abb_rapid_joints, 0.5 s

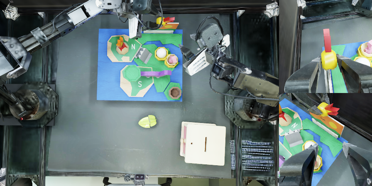R joints -21 -26 39 -45 35 59, 208 -156 241, 64 51 -58, 63 -77 1, 41. L joints 40 22 -6 -64 39 84, 293 -70 208, -2 -88 -47, -100 6 -6, 23. Camera 6 -14 861, 5 2 -100, 0 -100 -2
T_ROB_R: MoveAbsJ [-20.9,-26.3,38.9,-45.5,35.2,58.7], vmax, fine, tool0;
T_ROB_R: g_MoveTo 40.8;
T_ROB_L: MoveAbsJ [39.6,22.4,-6.5,-64.1,38.6,84.4], vmax, fine, tool0;
T_ROB_L: g_MoveTo 22.9;

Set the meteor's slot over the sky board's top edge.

T_ROB_R: g_MoveTo 41.0;
T_ROB_L: MoveAbsJ [39.5,23.7,-4.8,-65.7,37.7,86.8], vmax, fine, tool0;
T_ROB_L: g_MoveTo 8.1;
